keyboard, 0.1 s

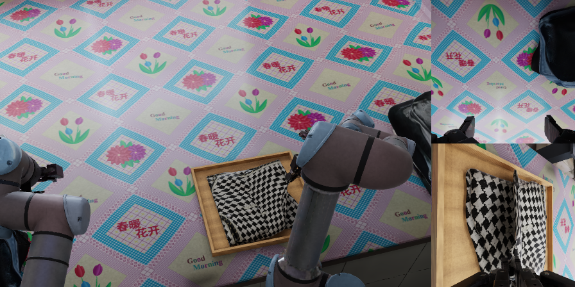R 248 1405 1099, -69 70 -17, -68 -71 -17, 9. L -449 1061 817, -9 87 48, -98 1 -21, 88. Camera 1500, 0 75 66, 100 0 0

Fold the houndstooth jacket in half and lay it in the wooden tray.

R> d1 f4 w1 x9
